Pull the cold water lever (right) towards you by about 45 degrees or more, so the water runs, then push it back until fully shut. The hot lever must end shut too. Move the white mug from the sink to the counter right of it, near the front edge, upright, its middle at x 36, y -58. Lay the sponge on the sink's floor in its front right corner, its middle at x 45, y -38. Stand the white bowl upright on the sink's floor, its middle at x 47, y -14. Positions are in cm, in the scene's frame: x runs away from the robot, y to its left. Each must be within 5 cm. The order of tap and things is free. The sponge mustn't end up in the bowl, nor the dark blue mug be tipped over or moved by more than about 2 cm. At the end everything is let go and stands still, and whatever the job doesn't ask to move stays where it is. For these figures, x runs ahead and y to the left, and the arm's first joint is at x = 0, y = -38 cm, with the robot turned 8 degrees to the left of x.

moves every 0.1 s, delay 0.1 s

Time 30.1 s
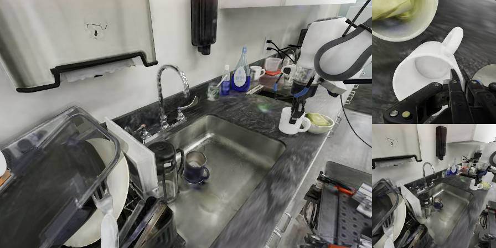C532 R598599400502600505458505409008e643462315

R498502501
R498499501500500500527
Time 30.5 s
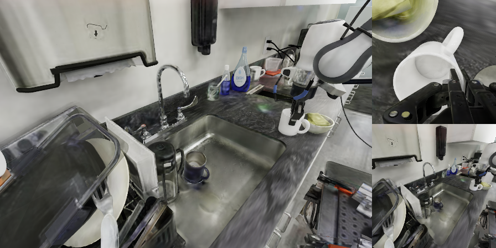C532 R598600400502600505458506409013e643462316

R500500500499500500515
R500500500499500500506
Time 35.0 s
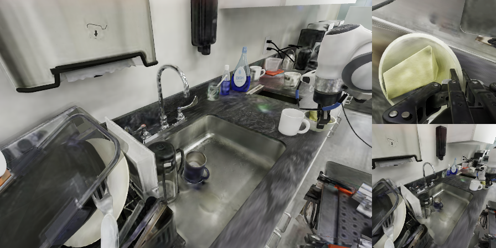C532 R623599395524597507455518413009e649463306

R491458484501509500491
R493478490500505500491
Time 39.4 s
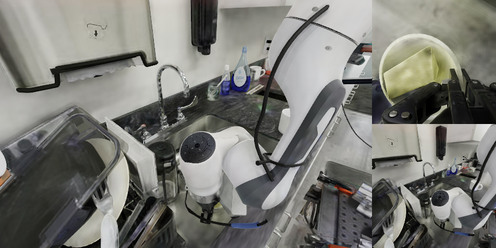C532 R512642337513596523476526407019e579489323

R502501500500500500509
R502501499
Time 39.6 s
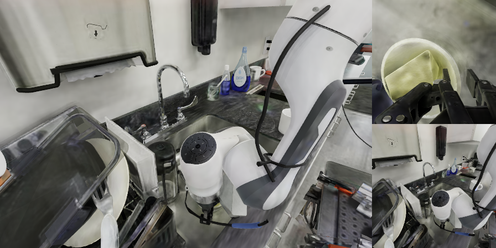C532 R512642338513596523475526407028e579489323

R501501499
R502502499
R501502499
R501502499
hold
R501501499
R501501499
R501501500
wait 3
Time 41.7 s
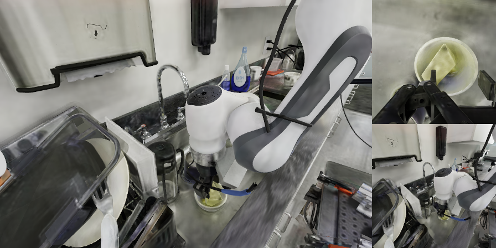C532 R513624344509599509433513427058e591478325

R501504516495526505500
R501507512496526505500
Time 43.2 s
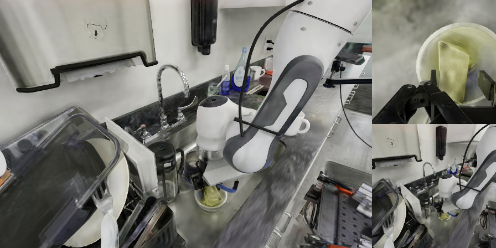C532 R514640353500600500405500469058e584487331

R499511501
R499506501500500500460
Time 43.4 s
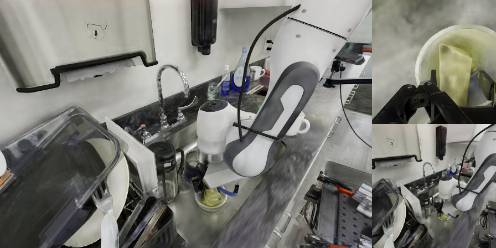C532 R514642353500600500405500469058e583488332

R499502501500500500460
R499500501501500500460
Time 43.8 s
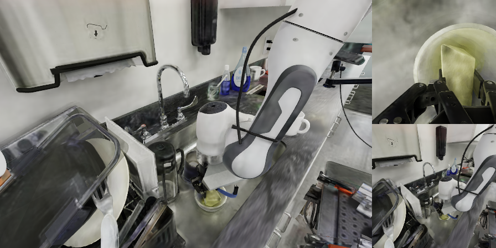C532 R513643353500600500405500469037e582489332

R500500501500500500463
R500500500500500500463
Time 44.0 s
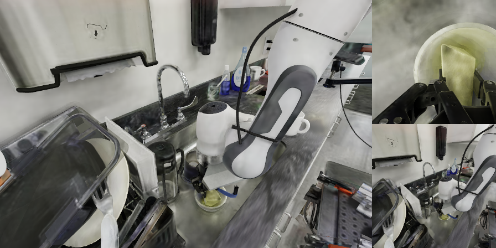C532 R513643353500600500405500469037e582489332

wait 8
R500492500
R500483500
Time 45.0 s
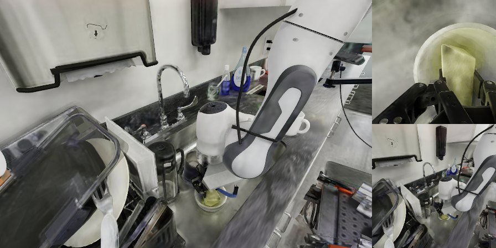C532 R513642353500600500405500469037e583488331

R504466500500497500490
R508457500499495500490
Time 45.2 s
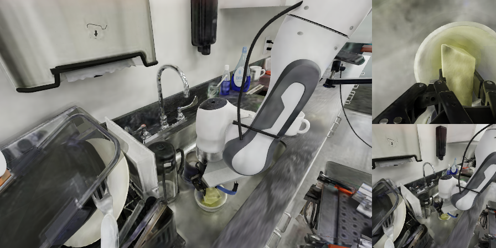C532 R513638353500600500405500468037e585485330

R518459506499491501490
R525467511499488500490
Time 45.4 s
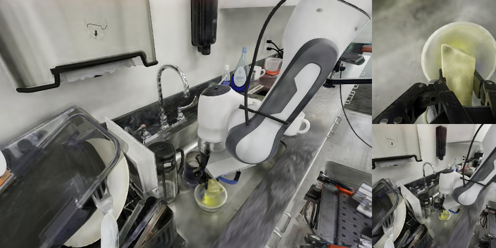C532 R516626354500600500408500462037e592479329

R519486508499492500490
R506496501
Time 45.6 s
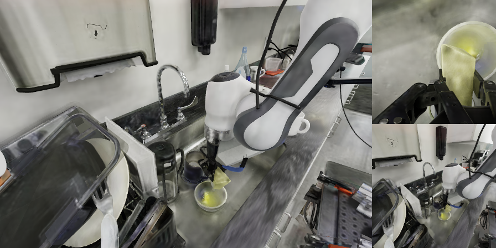C532 R520623356500600500410500457037e596476328

R497502496
R498501499
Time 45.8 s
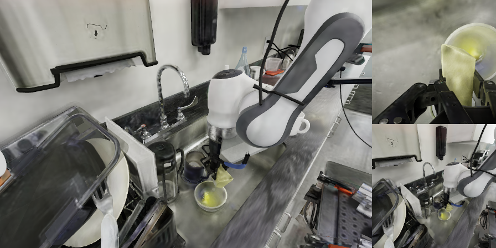C532 R521623356500600499411500455037e598475328

hold
hold
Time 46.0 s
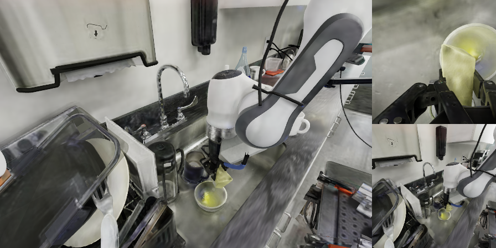C532 R520623356500600499410500455037e597475328

hold
hold
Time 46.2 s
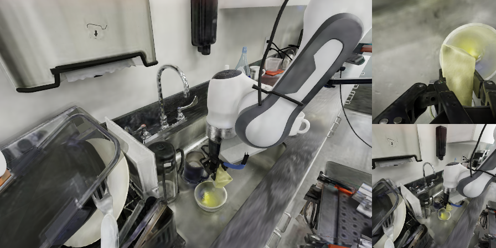C532 R520623356500600499410499455037e597475328

R510497507500497500490
R519493513500493500490
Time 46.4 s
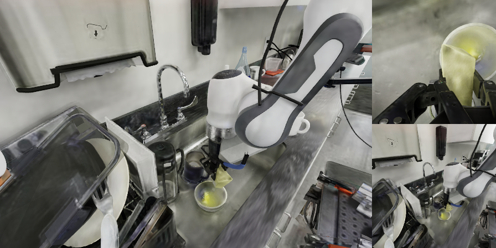C532 R521623356500600499411500455037e598475328

R533492524500490500490
R538494528500487500490
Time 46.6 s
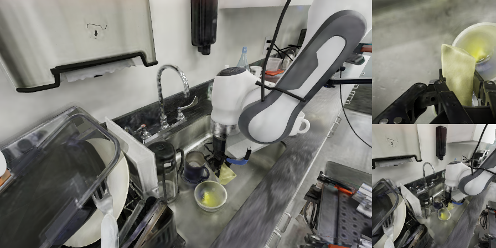C532 R526621360500600499414500449037e601474329

R540506531500486501490
R538513531501486501490
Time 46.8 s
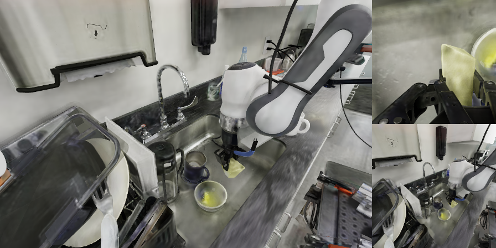C532 R536621368500600499421500439037e605472330

R536520530501486501490
R534522530500486500490
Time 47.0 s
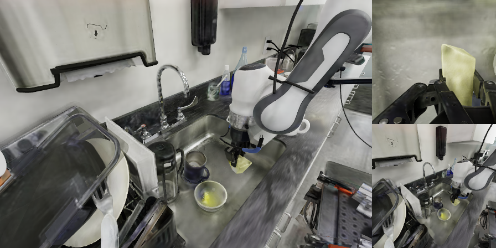C532 R544625374500600500428500431037e606473334

R533525531500487500490
R532526531500487500490
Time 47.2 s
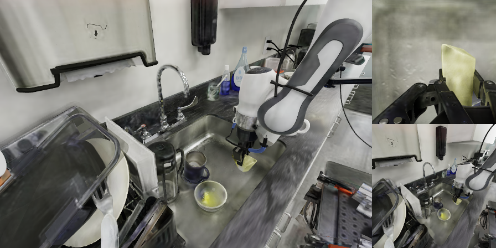C532 R549629379500600499433500426037e606474337

R522528521501490501490
R514529514501494501490
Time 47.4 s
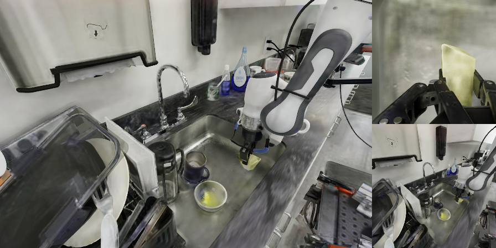C532 R555634385500600499440500420037e606477342

R504523505
R500517502
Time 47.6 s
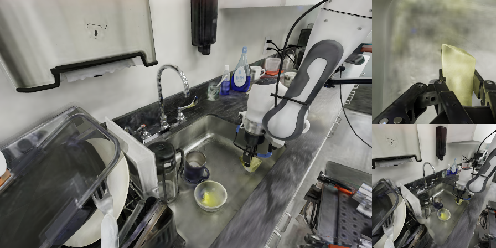C532 R558640387500600500442500418037e604480346

R498509501
R499508500
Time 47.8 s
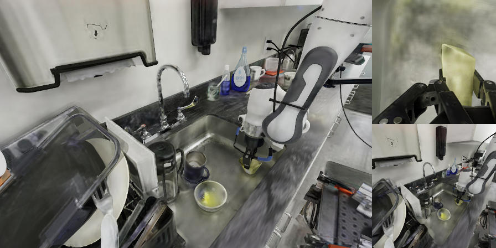C532 R558643387500600500443500418037e602482348

R500505501
R499502501
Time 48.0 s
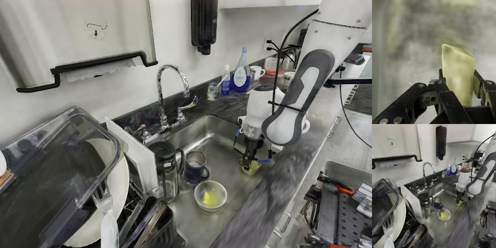C532 R558644387500600500443500418037e602483349

R499500500500500500521
R499501500500500499521
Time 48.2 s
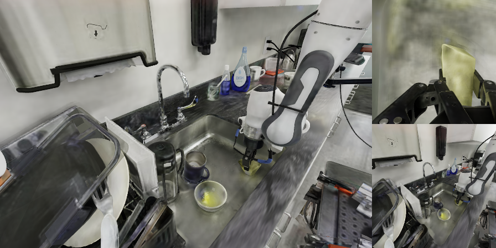C532 R558645387499600500443500418037e601483349

R500501500500500499521
R499500500500500500513
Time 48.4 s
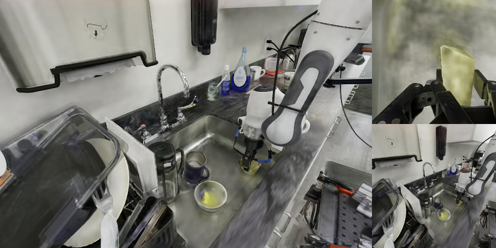C532 R558645387500600500443500418054e601483349

hold
hold
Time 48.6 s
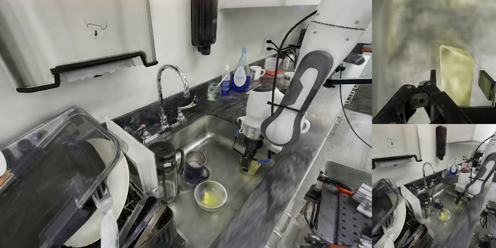C532 R558645387500600500443500418058e601483349

hold
hold
R500490500
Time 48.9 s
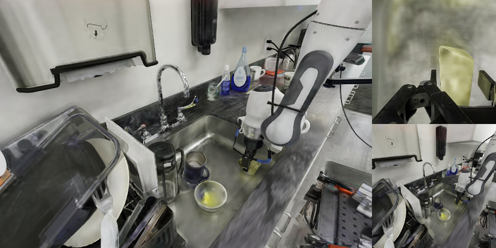C532 R558645387500600500443500418058e601483349

R500480500
R497461504501497499500
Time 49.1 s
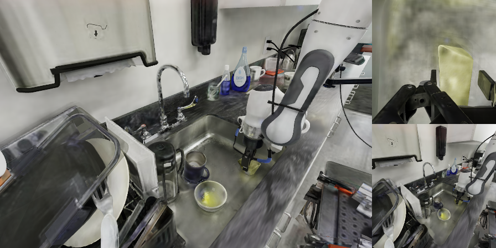C532 R558641388499600500443500418058e603481347

R494451507501495499500
R485450517503491500492
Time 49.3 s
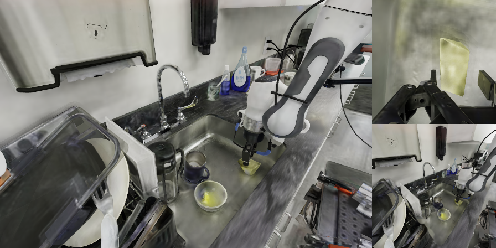C532 R557634389500600501445501416058e607477344

R479455525504487500492
R474461530505485501489
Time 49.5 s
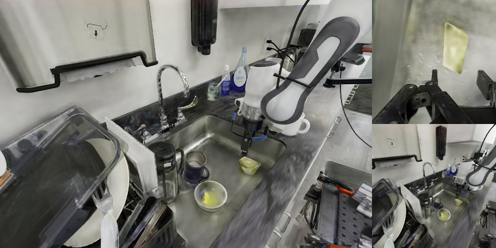C532 R553624393499600504452503412052e611473339

R474460531505485500495
R474459531505485501493
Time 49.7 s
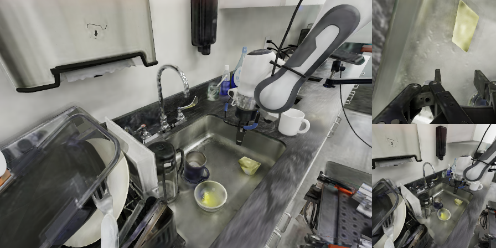C532 R547615399498600508462506408046e612472337

R473461532505486501500
R471464533505487502500
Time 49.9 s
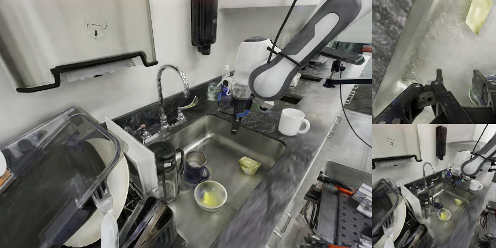C532 R542607406496599512472510404042e613471336

R471466534505487502500
R468468535505487502500
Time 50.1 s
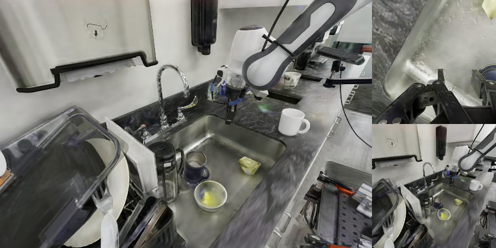C532 R536599413493598516482514403041e613471337

R467469536505487503500
R466471537505485504500
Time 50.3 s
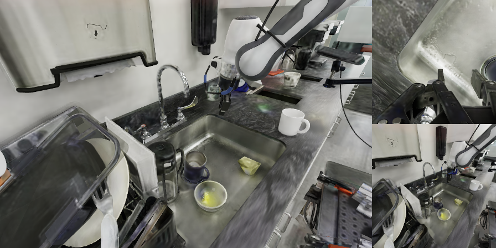C532 R530592420489598519491518402041e612472338

R466472537505484504500
R463478538505486504500
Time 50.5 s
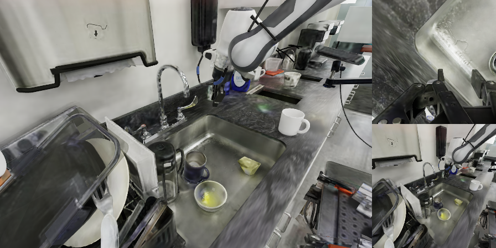C532 R521584430483596523504524403041e611474342

R460483538504488505500
R465495532502493503500
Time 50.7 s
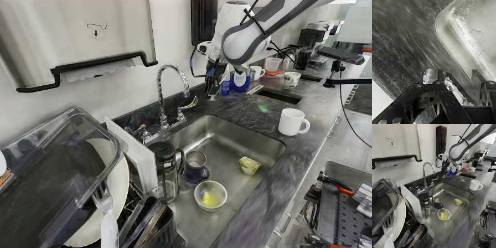C532 R515581436479595524510527404041e609477345

R472503528500497501500
R484503513
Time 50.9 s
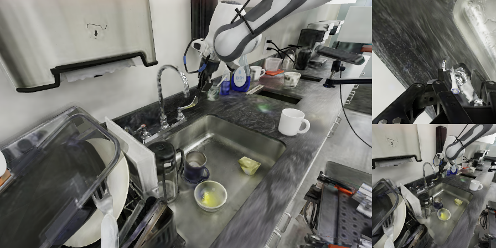C532 R508581444476594524514528405041e605482351

R493500504
R501498498
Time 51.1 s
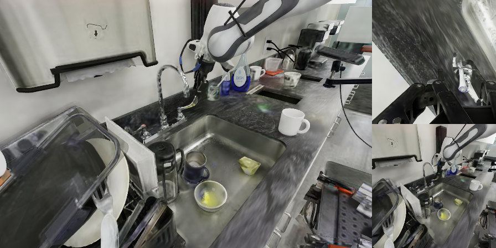C532 R506582445475594524514528405041e604484352

hold
hold
